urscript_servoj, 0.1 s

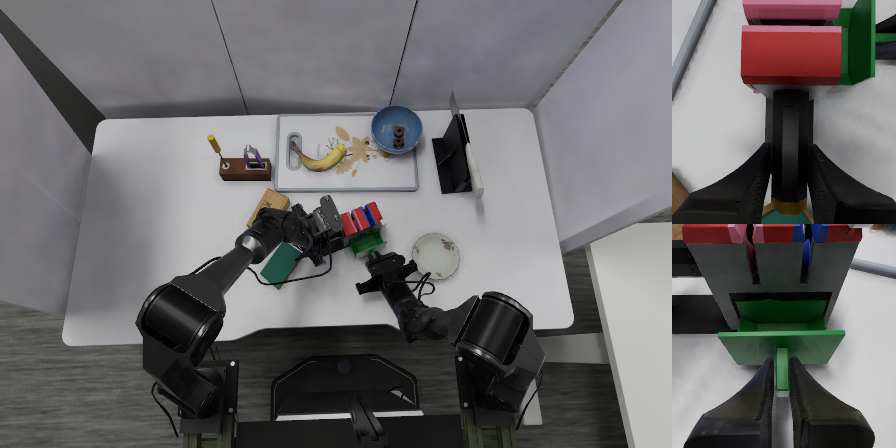R joints 58 113 -26 41 -48 -8, 274 -71 33, 76 30 -58, 37 -93 0, 9. L joints -30 109 -65 -22 36 53, 315 56 72, 13 -32 -94, -93 -36 0, 25. Camera 59 30 998, 30 -1 -95, -2 -100 0
servoj([1.0055, 1.9795, -0.4528, 0.7111, -0.8359, -0.1451]) # right
rq_move(232) # right
servoj([-0.5210, 1.9056, -1.1321, -0.3771, 0.6316, 0.9281]) # left
rq_move(191) # left

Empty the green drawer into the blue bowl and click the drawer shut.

servoj([0.9749, 1.9905, -0.4788, 0.6856, -0.8172, -0.1523]) # right
rq_move(255) # right
rq_move(255) # left
